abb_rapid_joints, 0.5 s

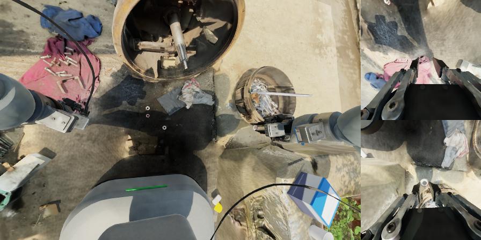R joints -9 -5 -49 112 -3 -7 -65, 279 -450 300, -1 0 -100, 98 20 -1, 24. L joints 22 -29 44 -109 25 25 71, 328 250 188, 1 1 -100, -91 42 0, 35. Camera 284 1 759, 5 -24 -97, 0 -97 24
T_ROB_R: MoveAbsJ [-9.4,-4.8,-48.7,112.1,-3.2,-6.7,-65.1], vmax, fine, tool0;
T_ROB_R: g_MoveTo 24.3;
T_ROB_L: MoveAbsJ [22.3,-29.3,43.5,-109.4,25.0,24.5,70.8], vmax, fine, tool0;
T_ROB_L: g_MoveTo 35.3;

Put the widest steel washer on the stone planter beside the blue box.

T_ROB_R: MoveAbsJ [-6.1,-17.8,-45.9,105.4,5.0,2.4,-69.6], vmax, fine, tool0;
T_ROB_R: g_MoveTo 18.4;
T_ROB_L: g_MoveTo 36.1;
